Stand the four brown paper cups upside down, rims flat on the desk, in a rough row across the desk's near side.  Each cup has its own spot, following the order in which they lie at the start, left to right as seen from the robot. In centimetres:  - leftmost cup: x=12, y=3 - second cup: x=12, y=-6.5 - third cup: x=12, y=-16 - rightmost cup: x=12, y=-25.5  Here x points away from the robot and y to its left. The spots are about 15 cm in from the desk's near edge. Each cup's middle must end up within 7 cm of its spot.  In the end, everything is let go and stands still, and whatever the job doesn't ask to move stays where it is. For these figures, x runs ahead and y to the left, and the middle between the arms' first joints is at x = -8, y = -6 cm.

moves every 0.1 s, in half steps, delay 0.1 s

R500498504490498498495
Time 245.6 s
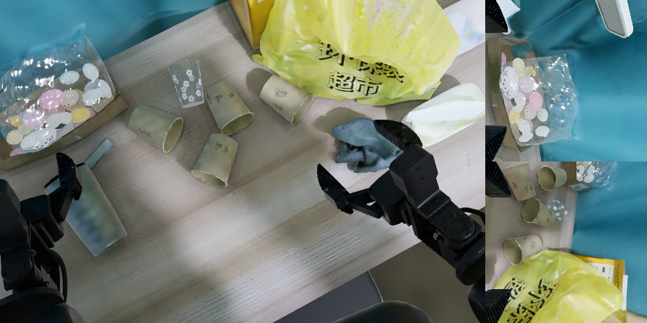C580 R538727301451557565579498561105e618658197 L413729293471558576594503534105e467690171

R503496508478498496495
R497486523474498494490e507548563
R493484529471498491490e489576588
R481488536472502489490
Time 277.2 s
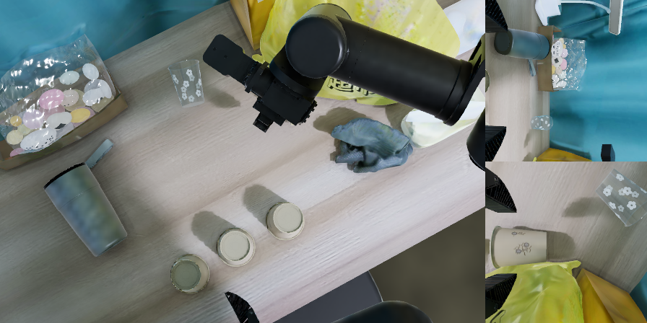C580 R517755326506597524557477579076e580668293 L479733239455525586589500546106e453674141

R505500509
R504500501
hold
R503500503
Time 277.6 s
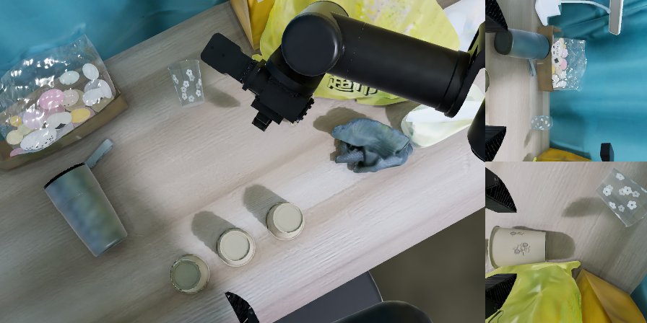C580 R517755326507597524556476579076e580667295 L479733239455525586589500546106e453674141

R503500503
hold
hold
hold
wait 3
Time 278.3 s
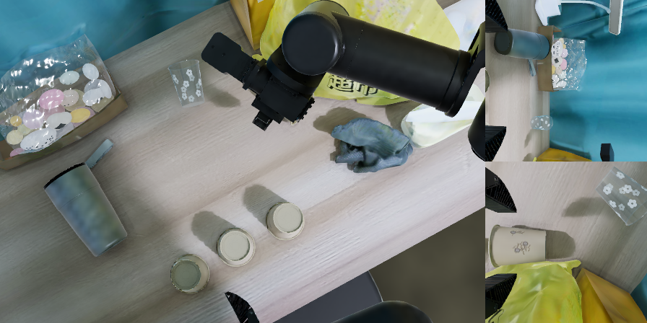C580 R517755327507597524556476579076e579667295 L479733239455525586589500546106e453674141

hold
R500520504
R503540510
R503552510
R502556512
R503548510
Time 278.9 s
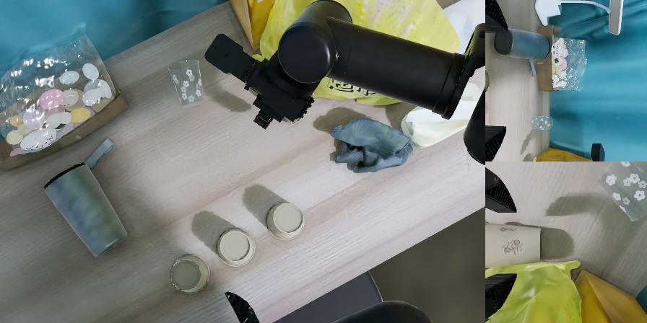C580 R518765329507597524557476579076e577668294 L479733239455525586589500546106e453674141

R502538505
R497528501
R493520495
R490522492500502500495
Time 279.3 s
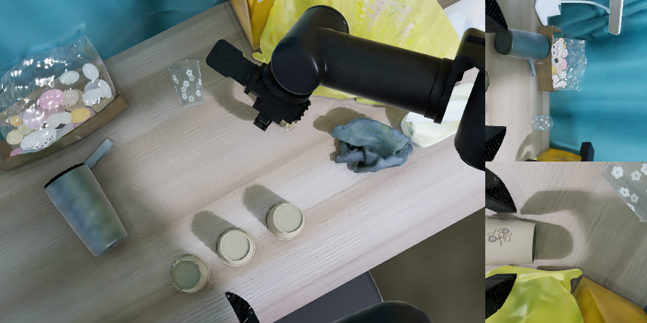C580 R518771330507597525557476579076e575668294 L479733239455525586589500546106e453674141

R491526490498502499495
R497518492498500499490
R497506497500500500490
R498500499500500500490
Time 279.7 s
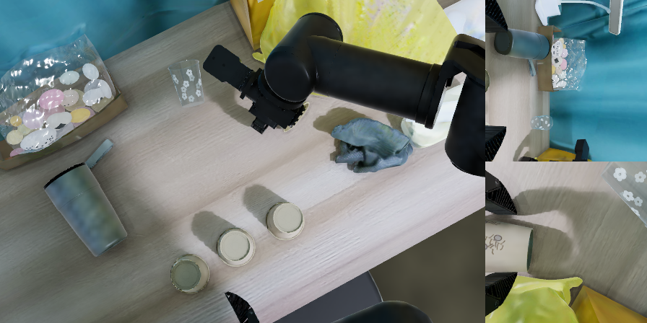C580 R517774329508597524557476578067e572669293 L479733239455525586589500546106e453674141

R498500499500500500490
R498500499500500500490
R499500497500500500490
R499500497500500500495
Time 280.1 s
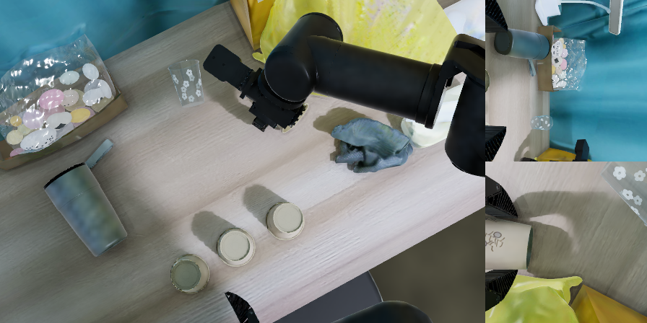C580 R517774329508597524557476578062e573669293 L479733239455525586589500546106e453674141

R498500499500498500495
R496478499500498500495
R497456497500500500505
R496430500
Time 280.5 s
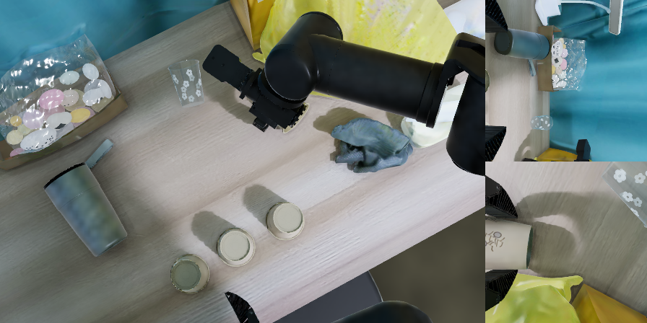C580 R517770329508597524557476578062e574669294 L479733239455525586589500546106e453674141

R497414501
R497446503
R496484505
hold
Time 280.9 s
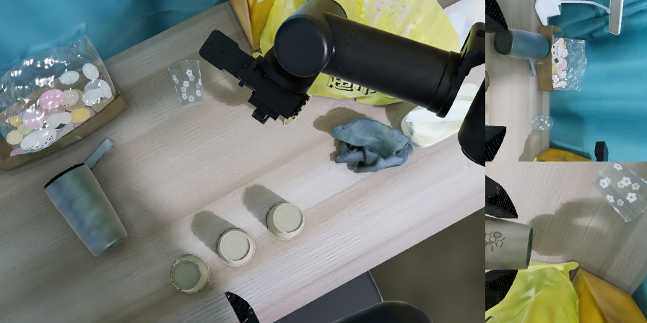C580 R516759329508597524557476578062e579668294 L479733239455525586589500546106e453674141

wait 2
R504492491507502509500
R511482483515506517500
R526484467520510521500
R528486457523510524500
